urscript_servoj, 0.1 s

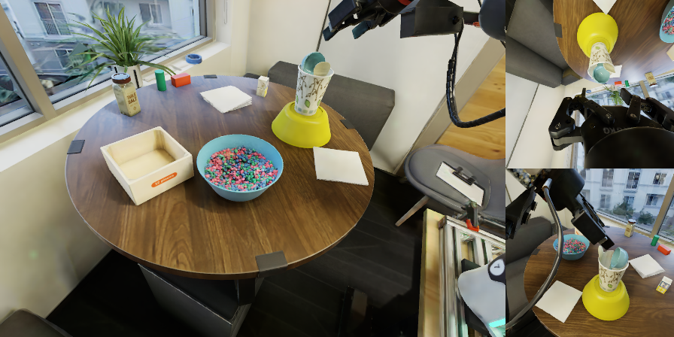R joints 1 -28 -8 -137 -36 146 46, 542 -106 262, 57 -34 -75, 51 86 1, 82. Camera 423 491 396, 32 -66 -68, -86 -51 9
servoj([0.0239, -0.4810, -0.1406, -2.3938, -0.6235, 2.5454, 0.8094])
rq_move(17)

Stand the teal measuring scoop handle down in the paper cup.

servoj([0.0510, -0.5890, -0.1136, -2.4370, -0.5887, 2.4412, 0.7854])
